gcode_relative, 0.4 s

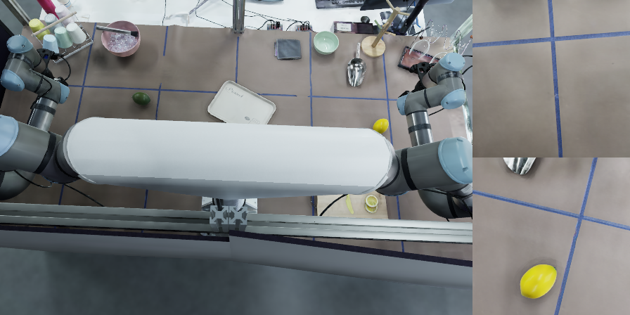R 460 -785 235, -4 4 -100, 24 -97 -5, 88. L 453 794 235, -9 4 -100, -9 -100 -3, 88. Camera -267 -22 1628, 30 0 -95, 3 -100 1

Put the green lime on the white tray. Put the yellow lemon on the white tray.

T2 G91 G1 X32.0 Y-53.7 Z-25.1 A-0.3 B0.0 C-18.6 S88.0
